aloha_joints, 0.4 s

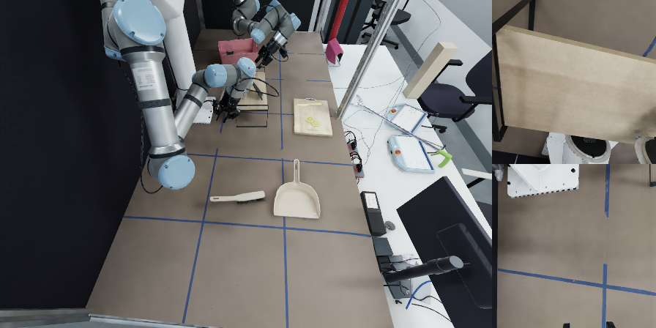R joints 47 -78 137 -138 138 -54, 258 -368 276, -43 -2 -90, 90 3 -43, 36. L joints -50 -140 -92 -31 -157 -35, 422 141 267, -64 -18 -75, 30 -95 -3, 63. Camera 438 -1128 1014, -4 56 -83, 100 7 -1
[-0.876, -2.452, -1.598, -0.541, -2.745, -0.617, 0.72, 0.819, -1.366, 2.394, -2.413, 2.404, -0.943, 0.41]

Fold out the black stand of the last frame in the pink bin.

[-0.828, -1.853, -2.120, -1.387, -2.575, -1.619, 0.57, 0.819, -1.366, 2.394, -2.413, 2.404, -0.943, 0.42]
